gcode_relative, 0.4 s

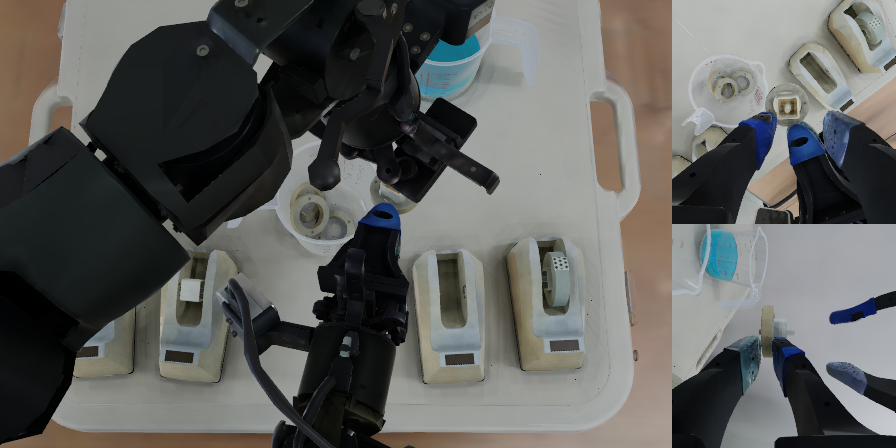R 332 -30 164, 95 -21 -23, 24 4 97, 7. L 361 -43 208, 4 -25 -97, -62 -77 18, 31. Camera 157 -10 733, 29 3 -96, 0 -100 -3

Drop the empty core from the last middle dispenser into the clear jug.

T1 G91 G1 X-0.1 Y0.1 Z-0.9 A-0.2 B0.1 C0.0 S0.0
T2 G91 G1 X0.3 Y8.3 Z-13.9 A1.2 B0.6 C2.6 S31.6
